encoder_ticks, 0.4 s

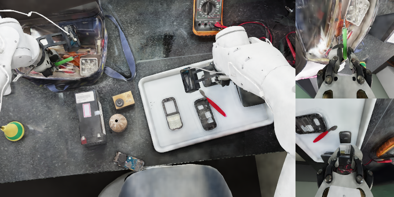R joints 49 -84 -81 -91 -7 -41 9, 442 -225 52, 0 0 -100, 99 14 0, 31. L joints -18 -47 21 -73 1 -46 -62, 514 261 99, 6 -17 -98, -96 -28 -1, 10. Camera 192 17 1148, 18 -2 -98, -11 -99 0
2609,1090,1124,1009,1969,1585,2149,31,1841,1510,2285,1220,2063,1527,1348,10

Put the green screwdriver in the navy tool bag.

2611,1090,1124,1009,1970,1586,2147,24,1873,1509,2287,1237,2102,1523,1385,3
